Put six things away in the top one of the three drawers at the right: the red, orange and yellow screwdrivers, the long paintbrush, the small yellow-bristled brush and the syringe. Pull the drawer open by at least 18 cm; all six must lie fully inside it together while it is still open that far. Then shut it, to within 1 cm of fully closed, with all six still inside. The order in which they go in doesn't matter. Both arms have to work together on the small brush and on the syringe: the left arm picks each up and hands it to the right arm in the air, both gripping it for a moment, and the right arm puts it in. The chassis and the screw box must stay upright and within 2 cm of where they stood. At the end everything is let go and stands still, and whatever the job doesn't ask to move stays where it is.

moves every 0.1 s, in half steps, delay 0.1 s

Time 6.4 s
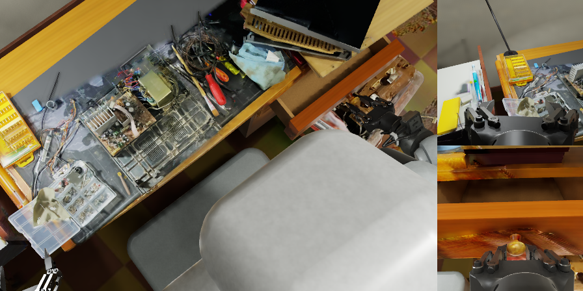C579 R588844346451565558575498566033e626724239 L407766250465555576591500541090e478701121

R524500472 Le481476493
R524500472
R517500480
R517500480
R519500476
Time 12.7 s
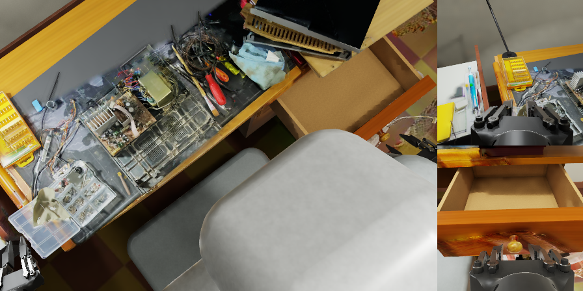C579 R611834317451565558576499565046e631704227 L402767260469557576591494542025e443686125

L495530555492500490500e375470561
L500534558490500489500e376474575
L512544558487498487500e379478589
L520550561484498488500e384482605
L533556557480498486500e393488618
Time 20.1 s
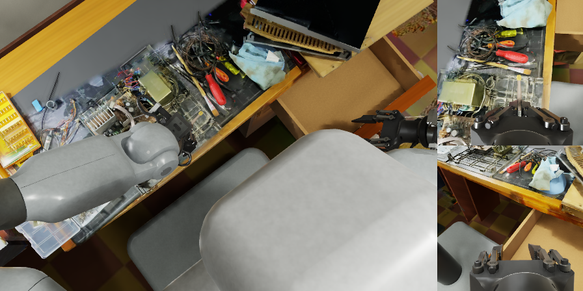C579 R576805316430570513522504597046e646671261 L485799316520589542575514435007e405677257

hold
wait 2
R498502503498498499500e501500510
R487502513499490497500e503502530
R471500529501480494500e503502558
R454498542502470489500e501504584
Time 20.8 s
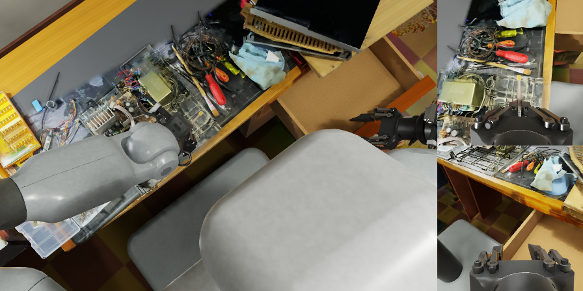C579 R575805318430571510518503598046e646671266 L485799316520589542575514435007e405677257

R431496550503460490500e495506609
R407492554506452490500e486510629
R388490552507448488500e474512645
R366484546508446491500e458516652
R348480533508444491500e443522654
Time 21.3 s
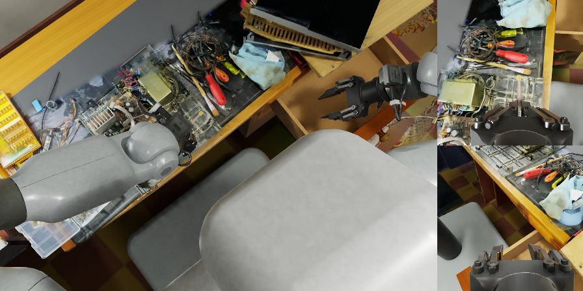C579 R553804332440579487477499597046e641674297 L485799316520589542575514435007e405677257

R335476518510444492500e429524651
R325470500512446496500e415526643
R323466481513450498500e404528629
R331466460511452502500e399530614
R344462449510458503500e400528597
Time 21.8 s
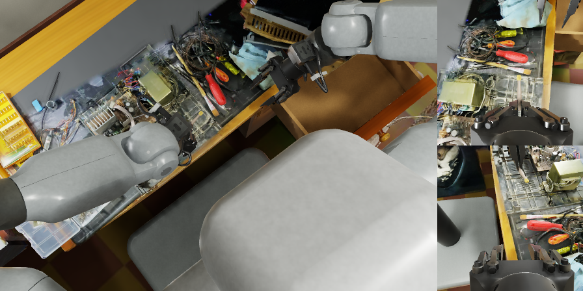C579 R513798333454584472439492579046e623679329 L485799316520589542575514435007e405677257

R363462449510464503500e406526579
R385464447507470504500e417524560
R418474454503478502500e436518541
R451482469502486501500e461512523
R479492485e485504510
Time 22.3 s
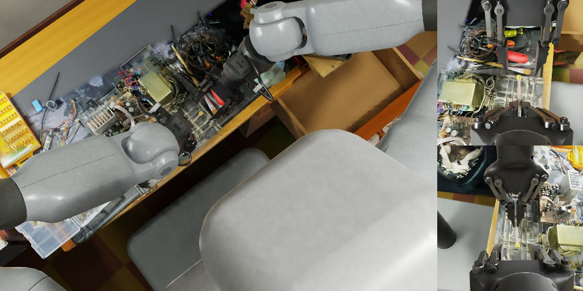C579 R489790323459585468423487563046e605684344 L485799316520589542575514435007e405677257

R496498495
hold
hold
hold
R499506497500500500477
R495510497500500500477
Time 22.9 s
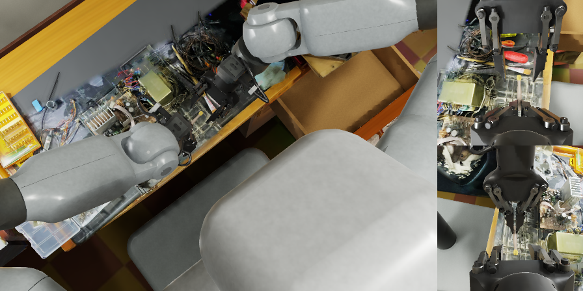C579 R488790323459585467423487562040e603685345 L485799316520589542575514435007e405677257

R494512494500500500483
R496512495500500500495
R498512496
R497512498
R497510498
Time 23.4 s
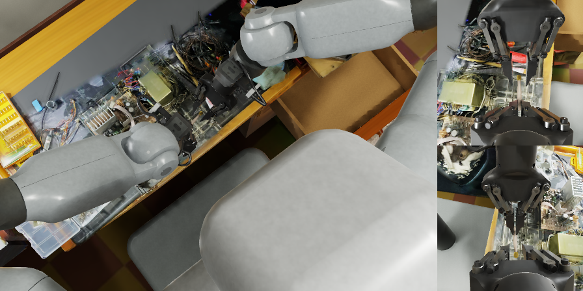C579 R487793322459585467423486562024e602686345 L485799316520589542575514435007e405677257

R497510498
R497510498
R498510496
R498508496
R497508498
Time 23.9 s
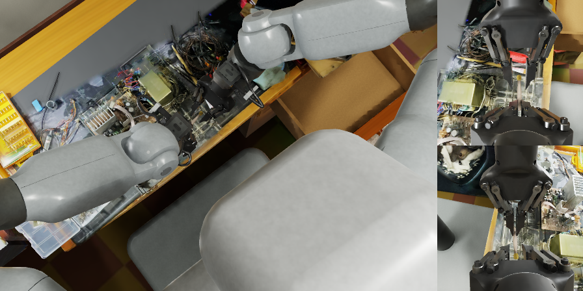C579 R486795321459585467423487562024e600687346 L485799316520589542575514435007e405677257

R497510498
R497510498
R498510496
R498508499
R501504498500500500477
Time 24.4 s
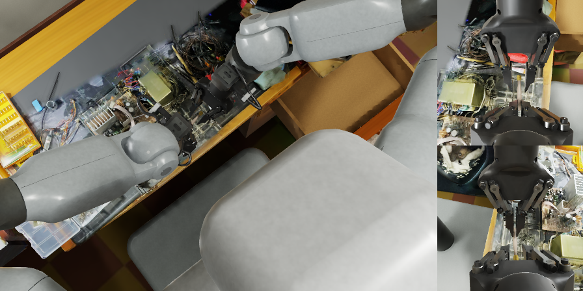C579 R485796321459585467423487562024e599688347 L485799316520589542575514435007e405677257

R500502500500502500477
R500502500500500500486
R500500500500500500495
R500500500500500500495
R500500500500500500495
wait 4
L500500500500500500516
L500500500500500500516
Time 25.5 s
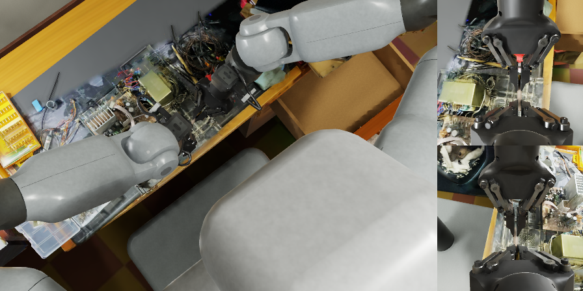C579 R485797321459585468423487562006e599688347 L485799316520589542575514435009e405677257

L500500500500500500513
hold
hold
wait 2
L491456480
L482414464
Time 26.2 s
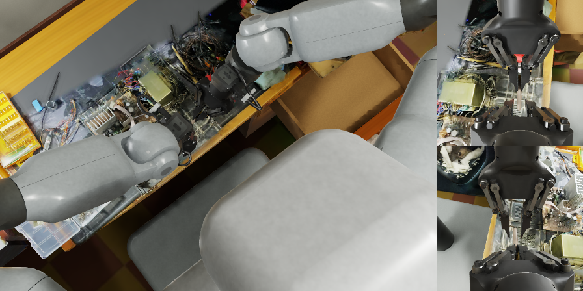C579 R485797321459585468423487562006e599688347 L485797313520589541575513435021e404675256

L487432478e488428477
L500476493e504460500
L498500496
hold
hold
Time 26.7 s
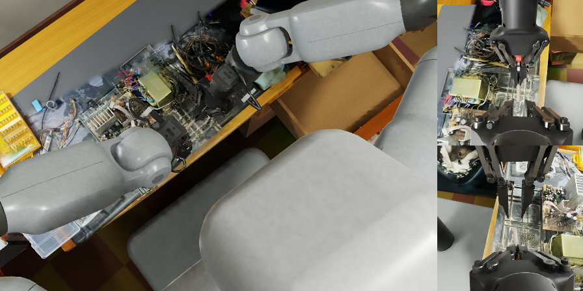C579 R485797321459585468423487562006e602687345 L483788311520589542575513435021e402666253

hold
R514508499496504500495e513500494
R554526500488512500495e545500476
R610550503478526501495e585494448
R666564506470538499495e614478422
R715566507471546494495e625454400
R740550511476552493495e618428389
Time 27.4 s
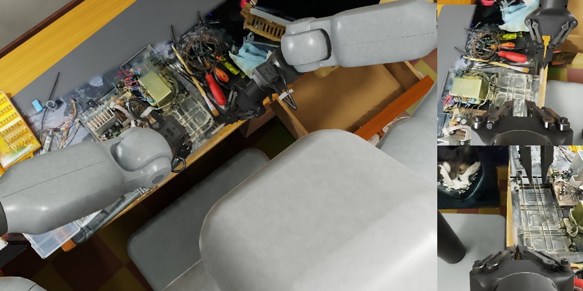C579 R512806320449577462438498579006e617682333 L483788311520589542575514435021e402666253

R748528510484554492495e599406389
R737508509490548489495e572398399
R692492505496538491495e545412420
R624488507500524493495e524438449
R559496503499510495495e509472477
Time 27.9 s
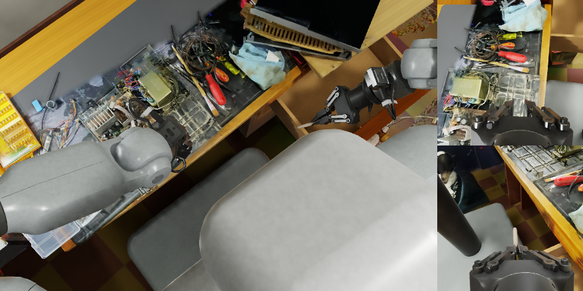C579 R560807321440576475469507595006e634666314 L483788311520589542575514435022e402666253

R515498502
hold
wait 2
R506514510504502498495e498506508
R513554533510502494495e485530533
R519606553515500490495e466564566
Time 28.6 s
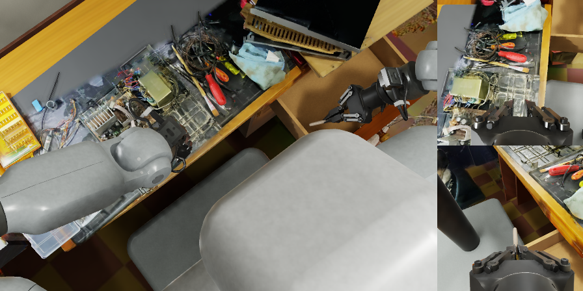C579 R563811325441578479472504596006e633668315 L483788311520589542575514435022e402666253

R517644566520498491495e448596588
R504662563523494493495e433618588
R491664550525492494495e425630574
R476646537523490497495e423624559
R463610522518488501495e434604537
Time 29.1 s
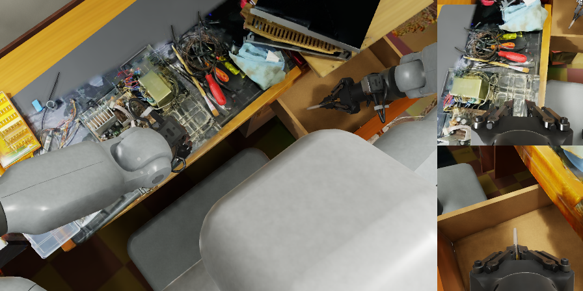C579 R564847344447584497470484594006e621689330 L483788311520589542575514435022e402666253

R472572504511492502495e455568520
R485532494e480530507
R495510492
hold
hold
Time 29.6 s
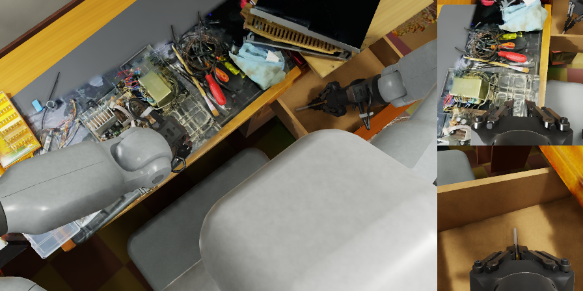C579 R561856344446584499467479592006e613700334 L483788311520589542575514435022e402666253

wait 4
R500500500500500500517
R500500500500500500517
R499500502500500500514
hold
hold
hold
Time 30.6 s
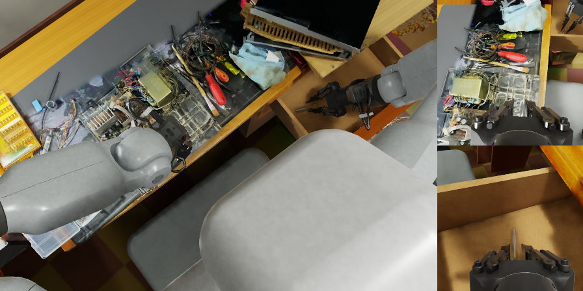C579 R561856344446584499467480592022e613700334 L483788311520589542575514435022e401665250

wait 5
L425508516497484501500e484488472
L264516536490450501500e457462412
L295512536493456503500e465468426
L250496525499446502500e467466411
L278490498498450492500e471470408
L329490505501466503500e481482438
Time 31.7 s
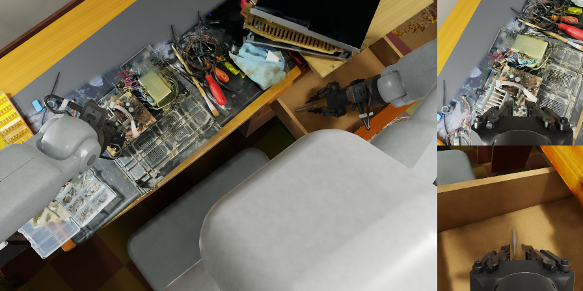C579 R561856344446584499467480592022e613700334 L430789316504591541595509470022e395659236

L466496503500494500500
hold
hold
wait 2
L482514499501496498500e498506496
L443548487500490493500e494520494
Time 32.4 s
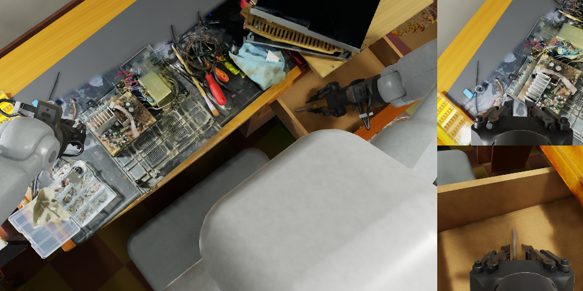C579 R561856344446584499467480592022e613700334 L425789317504591542596508473022e393659229

L392586463497486489500e489534487
L356604440496486491500e489540484
L361594429496490495500e490536485
L400564441497494498500e493526489
L454526472e497512493
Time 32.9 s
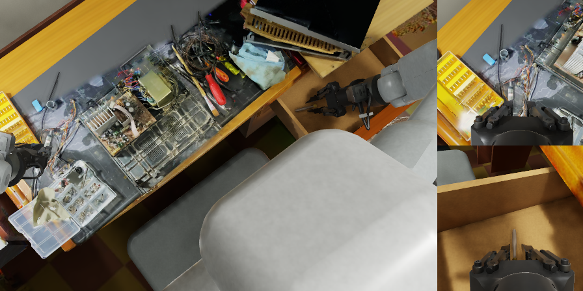C579 R561856344446584499467479592022e613700334 L399809305508591540598500481022e391666227

L487504495
hold
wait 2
L503526514500498500495
L508554526500496500495
L509552520
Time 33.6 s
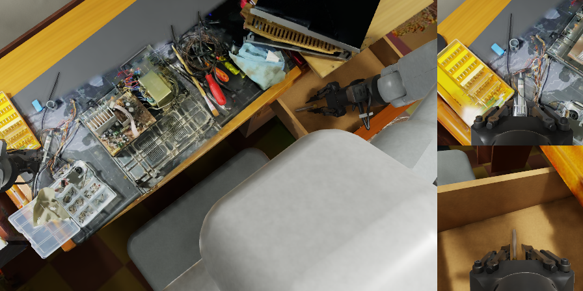C579 R561856344446584499467479592022e613700334 L399815307508591541598500482018e391669228

L500524507500498500482
L495504504502498501483
L498500503502500501490
L501502498500500500490
L501502498500500500490
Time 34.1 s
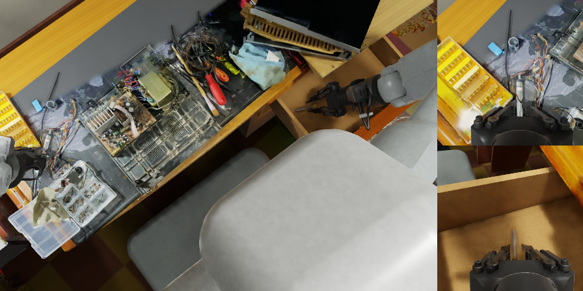C579 R561856344446584499467479592022e613700334 L398818308507591541599500483010e391672231

L494490471
L491480448
L491482457
L499446478
L498406485
L497432493
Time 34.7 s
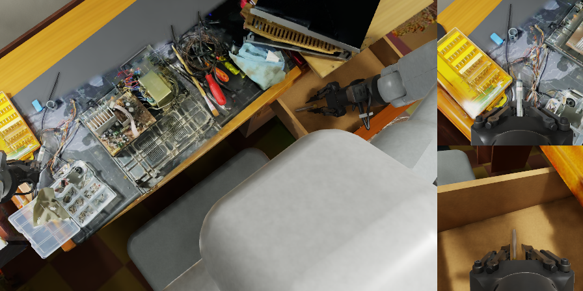C579 R561856344446584499467479592022e613700334 L396806299507591541599500483010e390666223

L505480499
L507504492
L502502497
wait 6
L524486522500504500490e502496508
L593450570506512501490e506486525
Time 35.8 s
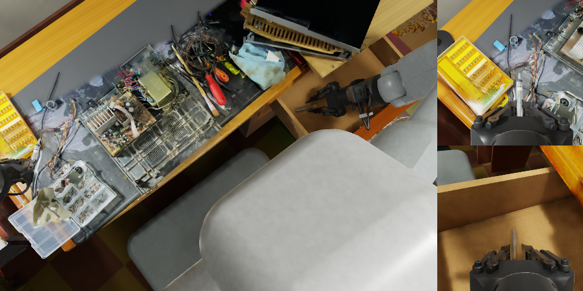C579 R561856344446584499467479592022e613700334 L398803299507591540598500483010e390660221

L673404620513524501490e514476543
L722376623516534500490e519470551
L709382590514534504490e519472546
L648418544510526503490e514480532
L566462514504512500490e507490511
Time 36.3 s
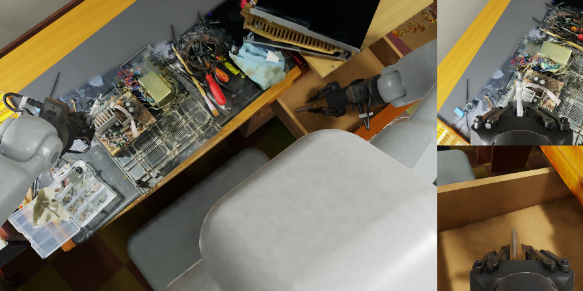C579 R561856344446584499467479592022e613700334 L441779321514587547592507460010e393656229

L512492503
L500498504
L501498503
L500498504
L501498503
L501498503
L521514501501504503490e502510515
L578552495498516508490e512538561
L653590482494532510490e530574606
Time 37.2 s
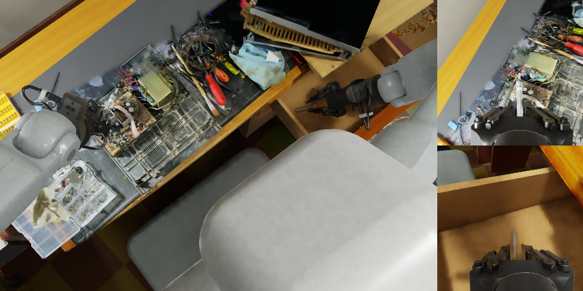C579 R561856344446584499467479592022e613700334 L447783322513587547589510456010e396660236

L706600471495540509490e547600624
L706578467500536504490e554602609
L650544471502526501490e541574569
L567516486501512498490e518532525
L513502498
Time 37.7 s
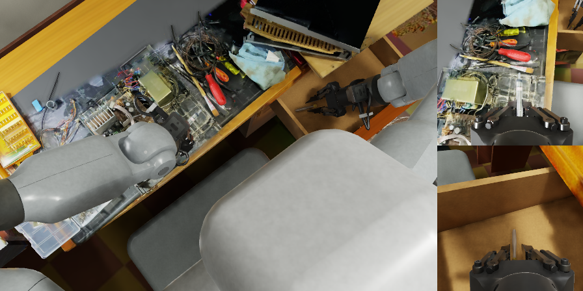C579 R561856344446584499467479592022e613700334 L484799316519589542575514435010e404676257

hold
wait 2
R503488495499494497500e507486500
R512454484498484496500e524452495
R525412473499474495500e547412484
R539384458501468491500e569386459
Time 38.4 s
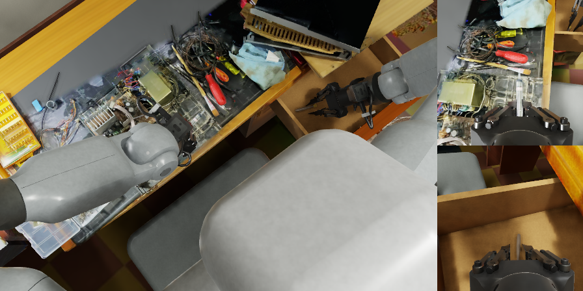C579 R563848339449586491454483587022e618692331 L485799316520589542575514435010e404677257

R534370443504468493500e582384428
R518372434507470497500e586400402
R504390430507476497500e579426391
R482414445508484502500e566458393
R471442471508492507500e542482425
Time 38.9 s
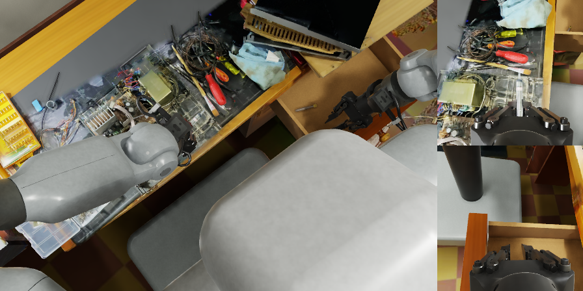C579 R567822322458588480431483571022e634672316 L485799316520589542575514435010e404677257

R488476493e519494465
R498494499
hold
hold
hold
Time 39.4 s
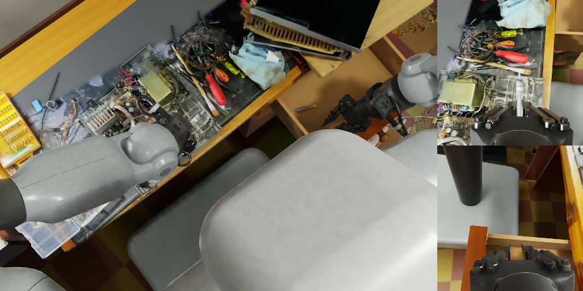C579 R565819321456588482431480570022e636672311 L485799316520589542575514435010e404677257

R481498512e497504510
R425492544503498499500e480520542
R345474575503494502500e454538582
R273448576501490505500e426548612
R233420546498486508500e402550625
R229400490490482508500e386548621
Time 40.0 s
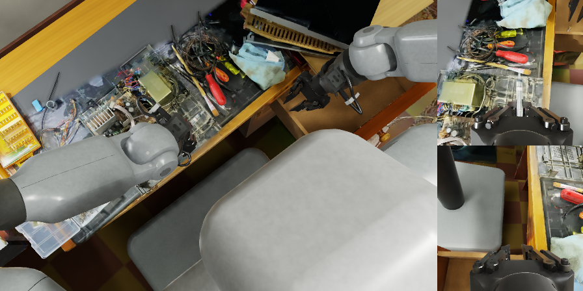C579 R528811335458589480430482569022e625678326 L485799316520589542575514435010e404677257

R258386453487480506500e382536604
R308394432487480506500e395524579
R382428441490484506500e429514549
R449470472496492502500e467506520
R485492494
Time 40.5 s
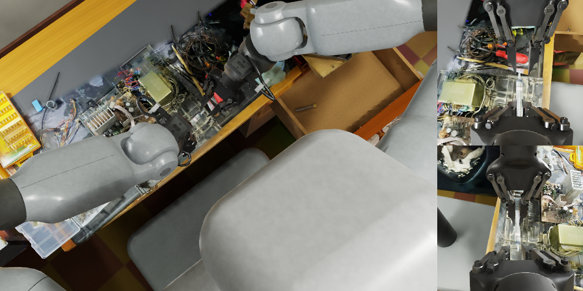C579 R490791324459585468423487562022e606684343 L485799316520589542575514435010e404677257

R497498498
hold
hold
R495504497
R491508495
R493512496
